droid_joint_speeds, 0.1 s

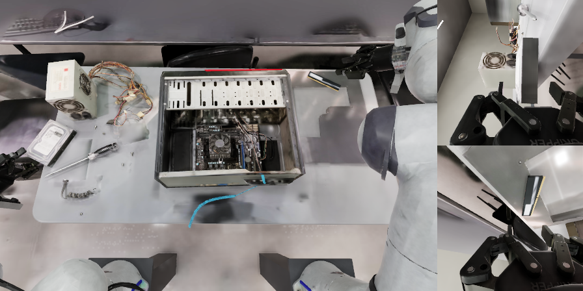R joints 10 51 -42 -88 82 108 -122, 726 -436 100, 36 55 -75, -85 52 -2, 56. L joints 52 65 20 -93 -82 67 69, 407 655 14, 71 -71 3, 0 -4 -100, 81. Camera 169 20 797, 33 -1 -94, 1 -100 1

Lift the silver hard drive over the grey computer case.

[0.00, 0.01, 0.00, 0.02, -0.01, -0.02, 0.01, 0.38, 0.03, 0.00, -0.05, 0.01, 0.02, 0.04, -0.01, 0.10]
